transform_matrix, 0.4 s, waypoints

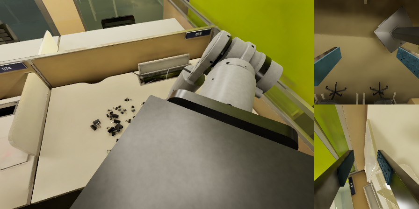R -147 -644 114, -23 -92 -33, 22 28 -93, 39. L 414 411 400, -4 -5 -100, -66 -75 6, 94. Base. Head -63 52. Camera 28 -58 861, 29 -53 -80, -89 -45 -2
right matrix: -0.948 0.220 -0.228 -0.147 0.286 0.284 -0.915 -0.644 -0.137 -0.933 -0.333 0.114; gripper: 0.039
left matrix: 0.747 -0.664 -0.036 0.414 -0.665 -0.745 -0.048 0.411 0.005 0.060 -0.998 0.400; gripper: 0.094
base: 0.000 0.000 0.000
head: -1.101 0.906

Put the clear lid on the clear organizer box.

right matrix: -0.946 0.227 -0.233 -0.135 0.295 0.294 -0.909 -0.679 -0.138 -0.928 -0.345 0.073; gripper: 0.038
left matrix: 0.747 -0.664 -0.036 0.414 -0.665 -0.745 -0.047 0.411 0.004 0.060 -0.998 0.400
head: -1.099 0.906
